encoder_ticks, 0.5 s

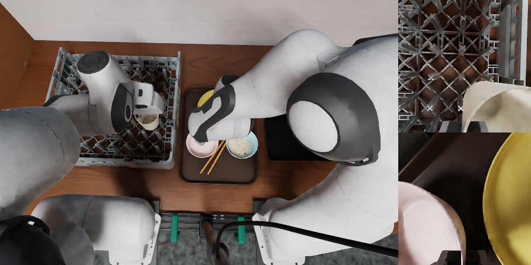R joints 10 19 23 -153 24 165 4, 311 -23 57, -19 16 -97, 75 -62 -24, 4. L joints -3 -24 0 -170 -7 146 49, 318 230 204, 0 -7 -100, 0 -100 7, 4. Camera 15 27 911, 32 0 -95, 0 -100 0
2163,2266,2311,310,2319,3923,2091,4,2018,1772,2043,115,1963,3706,2600,4

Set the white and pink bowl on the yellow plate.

2153,2190,2326,295,2334,3863,2096,0,2018,1772,2043,114,1963,3706,2600,0
